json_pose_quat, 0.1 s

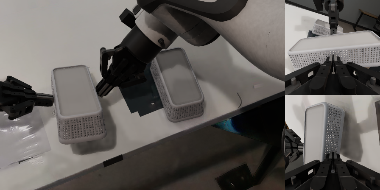R 659 -27 102, -21 75 -63, -26 -67 -70, 1. L 660 103 111, -12 -90 -41, -95 -3 33, 1. Camera 144 43 859, 52 -16 -84, -29 -96 0
{"right": {"position": [0.659, -0.027, 0.102], "rotation": [0.401, -0.900, 0.078, 0.152], "gripper": 0.001}, "left": {"position": [0.660, 0.103, 0.111], "rotation": [0.465, 0.661, -0.519, 0.278], "gripper": 0.001}}

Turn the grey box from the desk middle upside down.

{"right": {"position": [0.636, -0.016, 0.095], "rotation": [0.338, -0.939, 0.017, 0.057], "gripper": 0.000}, "left": {"position": [0.639, 0.097, 0.087], "rotation": [0.373, 0.643, -0.599, 0.298], "gripper": 0.000}}
